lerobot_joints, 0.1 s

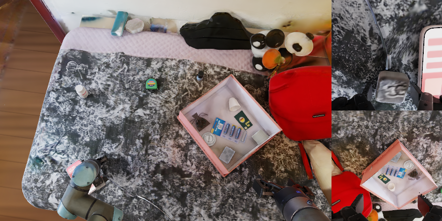R joints 44 -127 111 -95 -71 -41, 370 -314 420, 46 0 -89, 1 100 1, 88. L joints 74 -92 150 -156 -78 -56, 367 341 26, 19 17 -97, -66 76 1, 65. Camera 300 6 1214, 29 4 -96, 13 -99 0
{"right_j1.pos": 43.8, "right_j2.pos": -127.0, "right_j3.pos": 111.1, "right_j4.pos": -94.8, "right_j5.pos": -70.8, "right_j6.pos": -41.2, "right_grip.pos": 100, "left_j1.pos": 73.6, "left_j2.pos": -92.3, "left_j3.pos": 149.9, "left_j4.pos": -156.5, "left_j5.pos": -77.8, "left_j6.pos": -55.6, "left_grip.pos": 74}

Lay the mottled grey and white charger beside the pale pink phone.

{"right_j1.pos": 43.8, "right_j2.pos": -127.0, "right_j3.pos": 111.1, "right_j4.pos": -94.8, "right_j5.pos": -70.8, "right_j6.pos": -41.2, "right_grip.pos": 100, "left_j1.pos": 73.7, "left_j2.pos": -98.6, "left_j3.pos": 147.7, "left_j4.pos": -148.1, "left_j5.pos": -77.8, "left_j6.pos": -55.6, "left_grip.pos": 75}
